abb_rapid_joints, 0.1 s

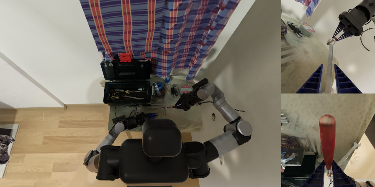R joints -54 -81 33 -105 -111 81 36, 351 -209 145, 0 40 -92, -100 0 0, 17. L joints -4 32 -26 -120 98 34 117, 306 -60 116, 35 -94 -2, -66 -26 71, 27. Camera -28 55 1185, 43 -1 -90, -3 -100 -1
T_ROB_R: MoveAbsJ [-53.5,-81.4,32.7,-104.6,-111.2,80.8,36.2], vmax, fine, tool0;
T_ROB_R: g_MoveTo 17.4;
T_ROB_L: MoveAbsJ [-4.2,32.2,-26.3,-119.6,98.5,33.9,116.7], vmax, fine, tool0;
T_ROB_L: g_MoveTo 26.5;

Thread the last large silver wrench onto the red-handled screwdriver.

T_ROB_R: g_MoveTo 0.0;
T_ROB_L: MoveAbsJ [-7.9,40.2,-26.6,-125.0,90.1,32.6,94.4], vmax, fine, tool0;
T_ROB_L: g_MoveTo 27.0;
